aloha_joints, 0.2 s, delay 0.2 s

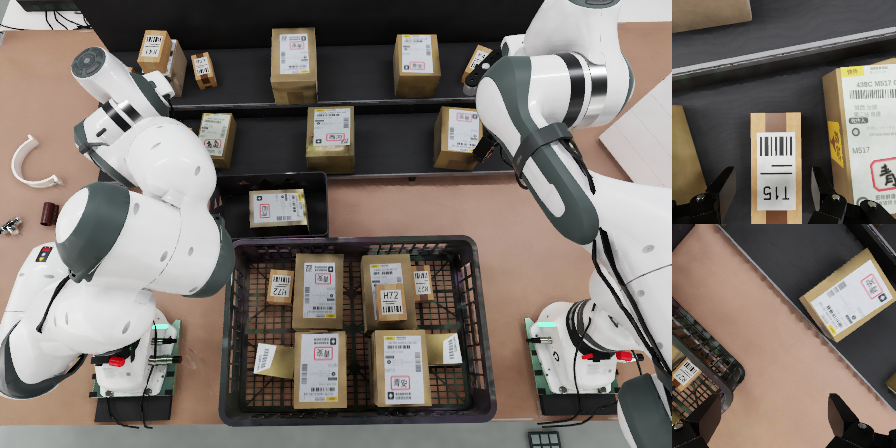R joints -30 -47 53 -134 36 100 -42, 335 -280 332, 0 0 -100, 73 -68 0, 89. L joints 85 -53 -94 -139 -75 127 51, 498 472 118, 17 -4 -98, -17 -99 1, 66. Camera -90 32 1040, 34 0 -94, -1 -100 -1
[1.478, -0.917, -1.639, -2.431, -1.302, 2.210, 0.899, 0.74, -0.527, -0.824, 0.923, -2.345, 0.625, 1.746, -0.733, 0.99]

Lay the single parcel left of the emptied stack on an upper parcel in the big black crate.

[1.534, -0.919, -1.725, -2.423, -1.349, 2.261, 0.923, 0.74, -0.527, -0.824, 0.923, -2.345, 0.625, 1.746, -0.733, 1.00]
